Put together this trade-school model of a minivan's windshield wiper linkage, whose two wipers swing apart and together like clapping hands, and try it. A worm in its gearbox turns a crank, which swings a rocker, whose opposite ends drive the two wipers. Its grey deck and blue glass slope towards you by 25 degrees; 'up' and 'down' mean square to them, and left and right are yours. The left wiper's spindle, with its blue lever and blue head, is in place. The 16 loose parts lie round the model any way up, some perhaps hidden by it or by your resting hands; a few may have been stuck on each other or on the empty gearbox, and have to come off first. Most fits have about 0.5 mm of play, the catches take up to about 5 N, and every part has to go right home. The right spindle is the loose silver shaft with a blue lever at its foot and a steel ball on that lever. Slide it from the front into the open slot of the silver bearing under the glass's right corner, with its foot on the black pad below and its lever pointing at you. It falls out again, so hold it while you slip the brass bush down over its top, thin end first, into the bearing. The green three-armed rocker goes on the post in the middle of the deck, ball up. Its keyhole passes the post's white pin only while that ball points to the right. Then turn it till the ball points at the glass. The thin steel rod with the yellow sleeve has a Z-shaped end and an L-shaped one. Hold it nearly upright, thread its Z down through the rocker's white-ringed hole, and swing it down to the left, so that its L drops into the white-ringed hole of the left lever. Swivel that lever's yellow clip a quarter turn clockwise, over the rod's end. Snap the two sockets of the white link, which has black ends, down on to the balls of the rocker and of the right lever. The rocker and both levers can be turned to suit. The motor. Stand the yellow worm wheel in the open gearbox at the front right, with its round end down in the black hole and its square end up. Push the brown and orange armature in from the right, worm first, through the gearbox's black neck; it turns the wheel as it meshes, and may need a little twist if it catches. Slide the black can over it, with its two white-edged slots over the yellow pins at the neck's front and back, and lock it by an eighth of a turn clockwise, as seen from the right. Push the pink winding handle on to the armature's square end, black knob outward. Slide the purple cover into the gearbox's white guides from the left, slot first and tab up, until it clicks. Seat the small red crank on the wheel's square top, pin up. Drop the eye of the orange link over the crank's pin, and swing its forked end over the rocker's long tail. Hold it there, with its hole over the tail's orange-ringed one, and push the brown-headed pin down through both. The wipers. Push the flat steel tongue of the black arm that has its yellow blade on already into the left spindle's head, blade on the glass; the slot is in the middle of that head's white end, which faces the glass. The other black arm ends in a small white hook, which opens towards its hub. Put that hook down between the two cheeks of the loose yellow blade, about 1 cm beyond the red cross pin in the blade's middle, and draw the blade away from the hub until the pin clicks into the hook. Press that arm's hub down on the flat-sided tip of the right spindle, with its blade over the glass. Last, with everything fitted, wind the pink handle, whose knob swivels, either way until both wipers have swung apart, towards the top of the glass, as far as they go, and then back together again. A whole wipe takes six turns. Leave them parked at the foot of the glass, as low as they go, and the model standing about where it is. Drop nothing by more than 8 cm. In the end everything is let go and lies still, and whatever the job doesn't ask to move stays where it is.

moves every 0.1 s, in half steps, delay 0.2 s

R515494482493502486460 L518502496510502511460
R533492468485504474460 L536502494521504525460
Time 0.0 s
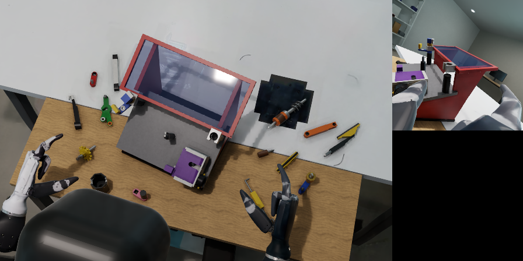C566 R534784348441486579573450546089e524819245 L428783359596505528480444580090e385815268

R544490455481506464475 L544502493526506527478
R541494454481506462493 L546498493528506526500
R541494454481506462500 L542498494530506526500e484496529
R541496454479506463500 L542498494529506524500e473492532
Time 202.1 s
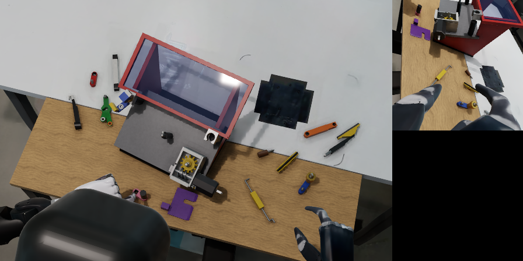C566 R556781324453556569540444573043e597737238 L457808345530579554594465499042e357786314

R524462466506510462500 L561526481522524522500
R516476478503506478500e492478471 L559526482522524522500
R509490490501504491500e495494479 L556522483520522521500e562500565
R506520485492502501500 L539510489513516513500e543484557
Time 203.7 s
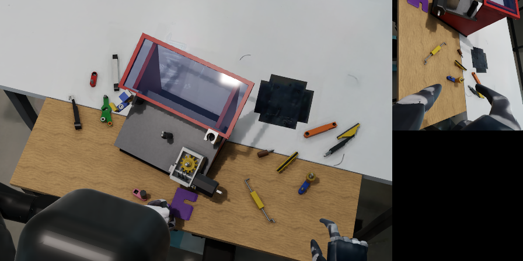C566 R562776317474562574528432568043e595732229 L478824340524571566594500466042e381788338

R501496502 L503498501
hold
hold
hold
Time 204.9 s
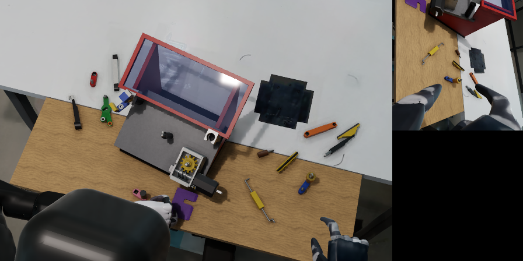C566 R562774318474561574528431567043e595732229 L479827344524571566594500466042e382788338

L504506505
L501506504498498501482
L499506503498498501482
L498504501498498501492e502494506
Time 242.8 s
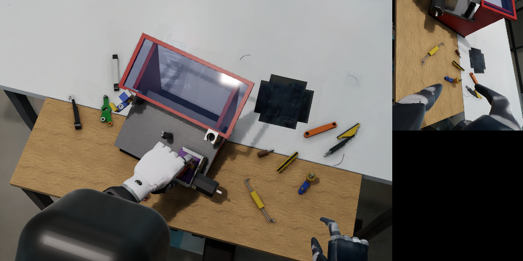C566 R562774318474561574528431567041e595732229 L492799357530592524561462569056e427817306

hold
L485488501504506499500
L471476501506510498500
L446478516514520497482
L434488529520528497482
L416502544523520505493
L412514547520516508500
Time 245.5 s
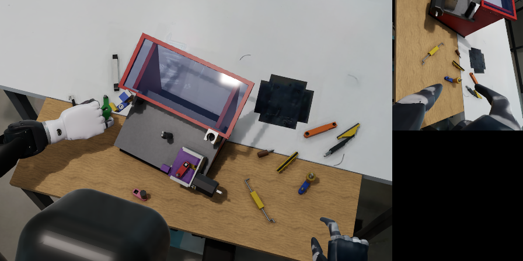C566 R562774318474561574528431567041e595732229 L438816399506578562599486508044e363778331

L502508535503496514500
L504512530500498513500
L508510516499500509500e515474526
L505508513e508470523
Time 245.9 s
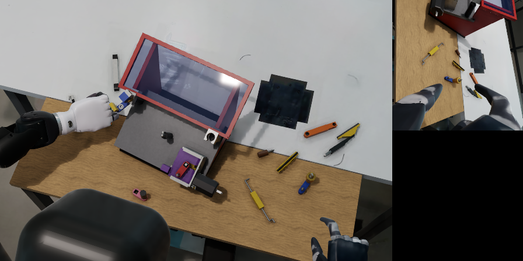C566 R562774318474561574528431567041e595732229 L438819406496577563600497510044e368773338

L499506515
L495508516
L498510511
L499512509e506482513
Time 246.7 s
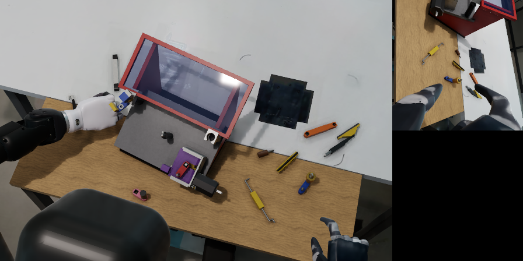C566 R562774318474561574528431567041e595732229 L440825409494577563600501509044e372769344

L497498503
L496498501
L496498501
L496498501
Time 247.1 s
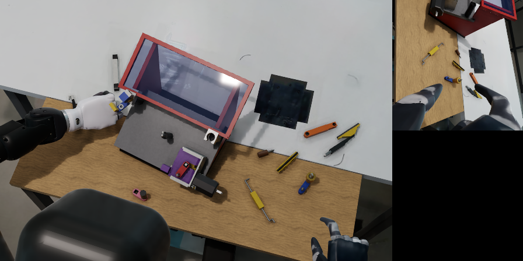C566 R562774318474561574528431567041e595732229 L439825409493577563600501509044e372768344

hold
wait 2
L499506504
L501512508
L499516509
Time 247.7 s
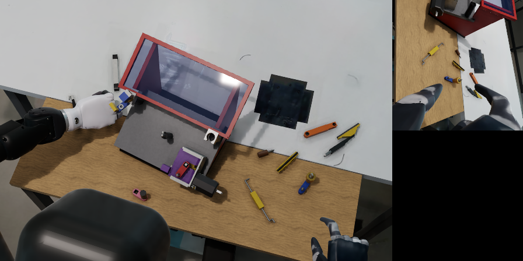C566 R562774318474561574528431567041e595732229 L439824410493577563600501509044e372768344

L504516507
L502512506e510492509
L502512506e508490510
L502508506
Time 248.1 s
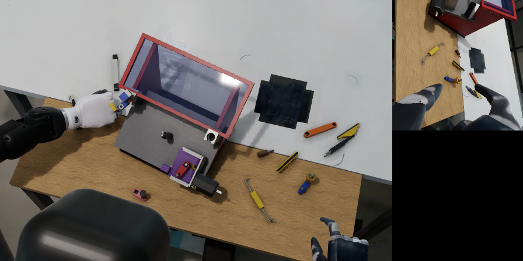C566 R562774318474561574528431567041e595732229 L438827411493578563599500510044e373769345

L500508506
L501510504
L501510502500500500485
L502508499500500500485
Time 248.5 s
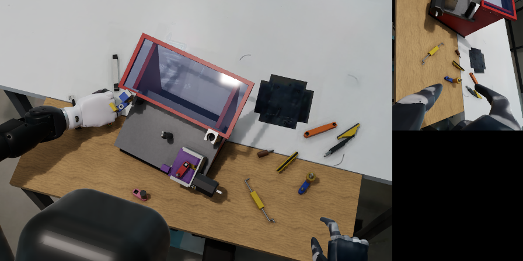C566 R562774318474561574528431567041e595732229 L438827413494577564600500510044e374768346

L501506497501500502494
L501504497
hold
hold
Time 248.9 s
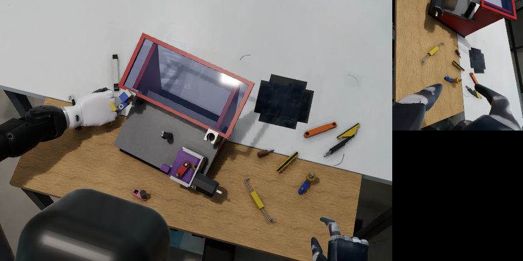C566 R562774318474561574528431567041e595732229 L439828413494577564599500510029e375768346

L502502499500500500474
L502502499500500500474
L502500499500500500480e501492504
L500500500500500500480e501492504
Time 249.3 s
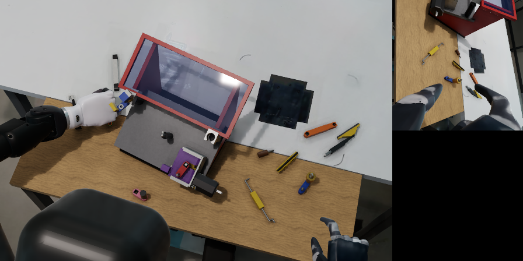C566 R562774318474561574528431567041e595732229 L439828413494577564600500510025e375768346

L499502498498502501480
hold
hold
hold
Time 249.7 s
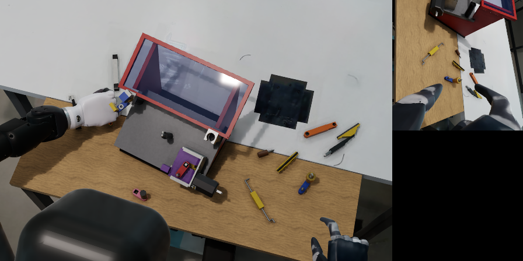C566 R562774318474561574528431567041e595732229 L439828413494576564600500509025e375768347

hold
hold
L500492500
L500482500
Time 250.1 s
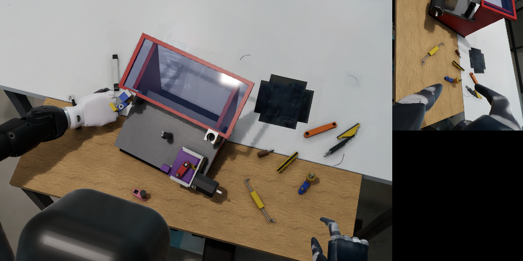C566 R562774318474561574528431567041e595732229 L439828413494576564600500509025e375767347

L498470501
L499458503
L499466504
L500480506
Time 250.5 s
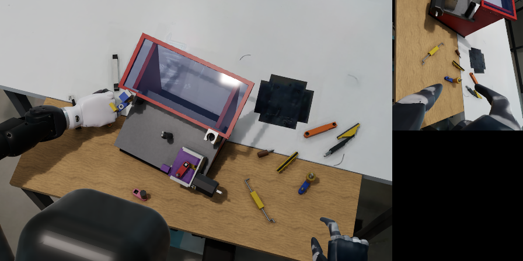C566 R562774318474561574528431567041e595732229 L439826412494578563600501509025e374766347

L499490504
L499492504
L499494504
L501494504
L501494504
L501496502
hold
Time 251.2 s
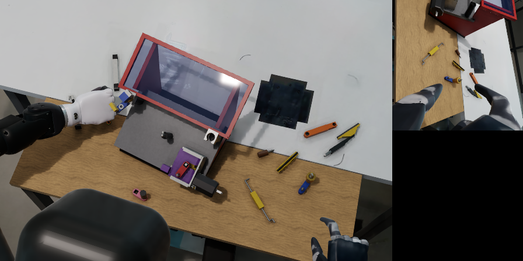C566 R562774318474561574528431567041e595732229 L439823412494577563600501509025e373764347

hold
hold
L494490483498508501490
L490480463496518501490
L483482444495526504490
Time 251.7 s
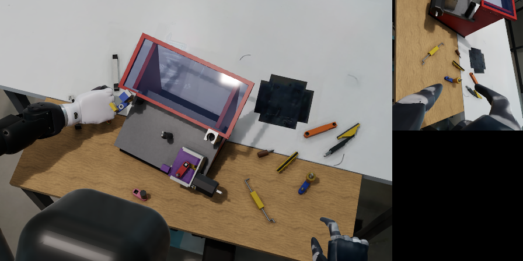C566 R562774318474561574528431567041e595732229 L439823412494577563600500508025e372764346

L481490432495532504490
L483500451497524503490e480462496
L485504450495522504490e485460499
L488500439496530506490
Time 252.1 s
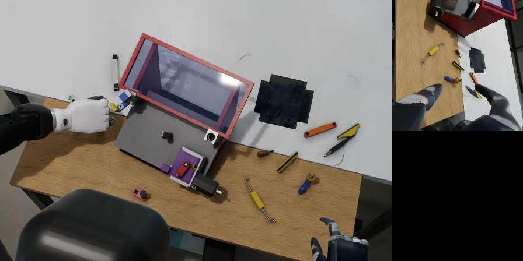C566 R562774318474561574528431567041e595732229 L437819401505579560600501491025e367758344

L492496452497524503490
L490502451495522504490
L493506435493530504490e494468500
L495506447495524504490e499468504
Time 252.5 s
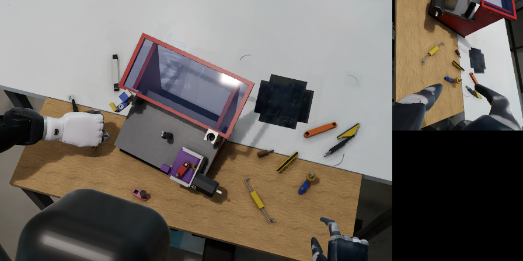C566 R562774318474561574528431567041e595732229 L435819391514581556597501475025e364753344

L494504451498524505490
L496502446497528503490
L497506448496524501490
L495512455495520504490
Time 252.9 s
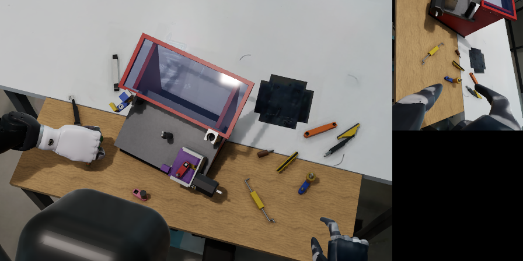C566 R562774318474561574528431567041e595732229 L434820380522584550591502458025e363748344

L497512459495520504490e510480511
L498512465497518503490e515478514
L500506477499514503490
L505502484498510501490
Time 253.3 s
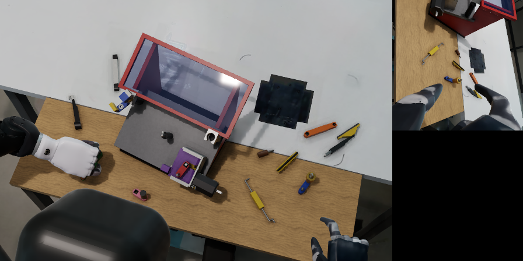C566 R562774318474561574528431567041e595732229 L433822371527586544584502446025e363746344

L502510487500506500490
L501516489
L501520489e512498511
L500522487e515496512
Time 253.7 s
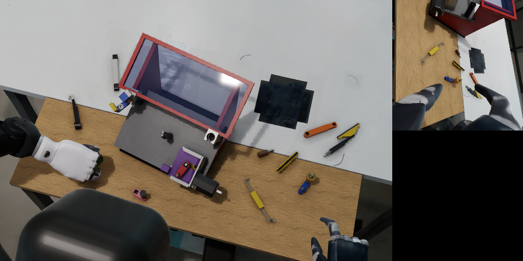C566 R562774318474561574528431567041e595732229 L434821370529586543581502442025e365745345

L498520488497504503490
L503508497
L504504499
L501504497
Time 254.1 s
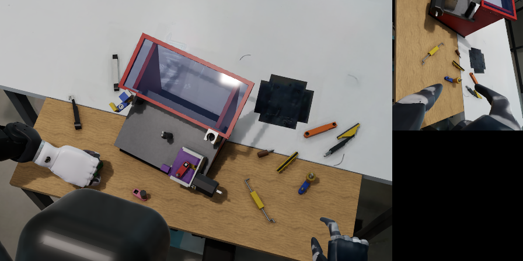C566 R562774318474561574528431567041e595732229 L433825367529586541580502440025e366745346

L501504497
L499504498
L499504498
hold
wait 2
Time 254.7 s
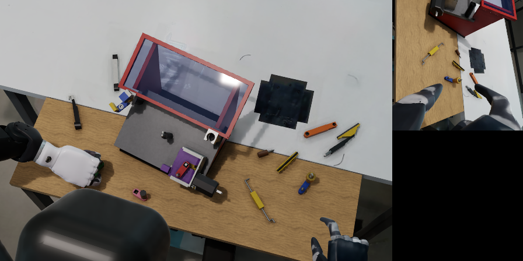C566 R562774318474561574528431567041e595732229 L433826367529587541580502440025e366745346

hold
L499502498508500491490
L499502498516500484490
L492508494516498484490
L488510489514498485490
L492512494508498491490
L494516496
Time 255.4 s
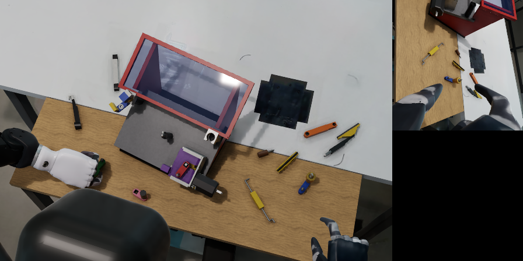C566 R562774318474561574528431567041e595732229 L434826368539577551580499440025e364748345

L500508500
hold
hold
hold
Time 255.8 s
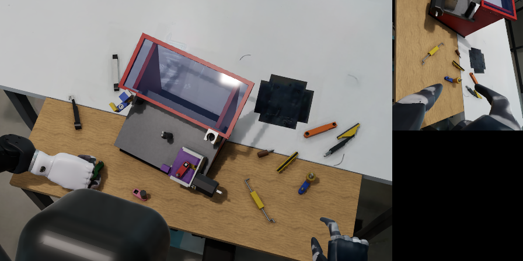C566 R562774318474561574528431567041e595732229 L433828368539577551581499441025e363750343

hold
L500500500502500499525
L500500500502500499525
L499500498500500500515
L500500500500500500505
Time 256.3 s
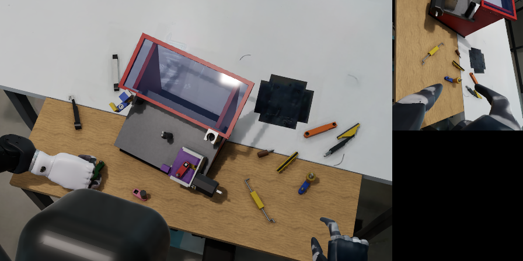C566 R562774318474561574528431567041e595732229 L434827368539576552581499441031e363750343

hold
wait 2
L497494497
L496488493
L492478490
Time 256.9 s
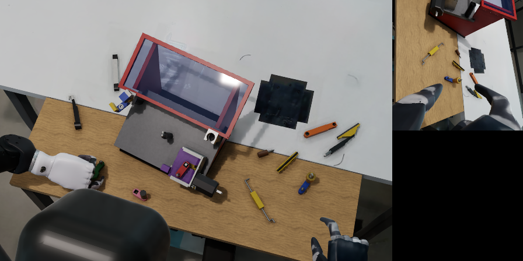C566 R562774318474561574528431567041e595732229 L434827368539576552581499441039e363750343

L489474491
L490482495
L496492499
hold
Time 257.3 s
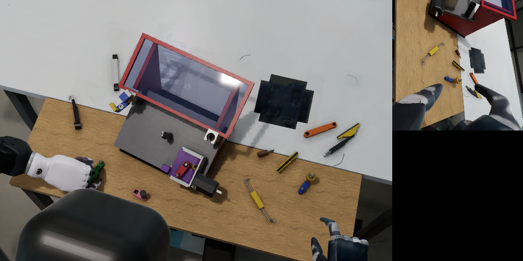C566 R562774318474561574528431567041e595732229 L432824365540576551581498441039e361748342

hold
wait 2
L495488498497492499506
L494476494492486494506
L496478495488476489505
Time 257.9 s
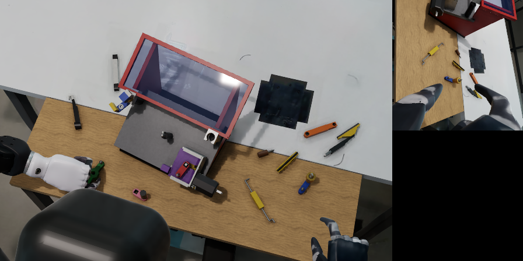C566 R562774318474561574528431567041e595732229 L432824365539576552581498441039e360747341

L498490501485468488500
L499496498485466486500
L499500496483466487500
L499500498483466487500
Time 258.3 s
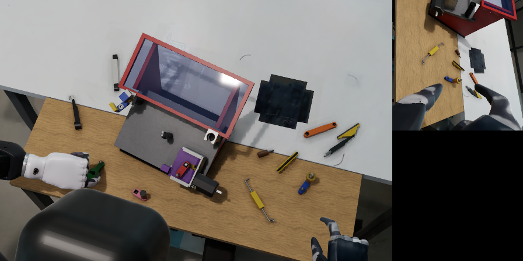C566 R562774318474561574528431567041e595732229 L432819365535577552589489457042e357746338

L499500498485466486500e478526472
L499500498485466486500e476530468
L498502494482464485500
L498504494480466486500
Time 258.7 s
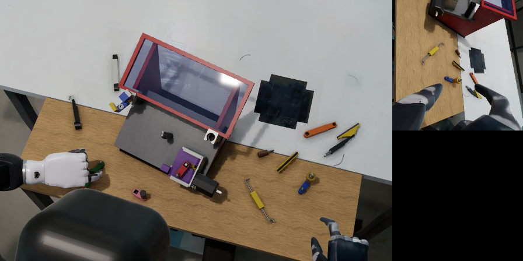C566 R562774318474561574528431567041e595732229 L433818366530580552595475483042e354749334

L498504494481466487500
L499502498483466487500e486534471
L503502497484466484500e485542467
L502506493482466485500
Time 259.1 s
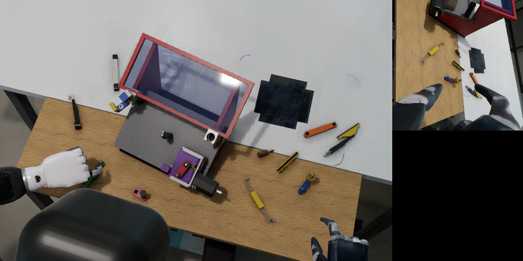C566 R562774318474561574528431567041e595732229 L433818366525583550594467506042e352753330

L501510489480466486500
L502506493482466485500
L501508491480464484500
L501512489480464484500
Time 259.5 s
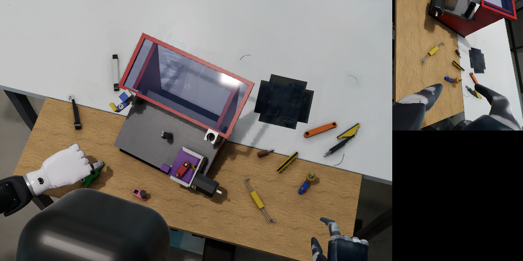C566 R562774318474561574528431567041e595732229 L434817367522585548587461531042e350762323

L501508491482464483500
L501508491482464483500
L503508490482466483500
L506506492481466481500
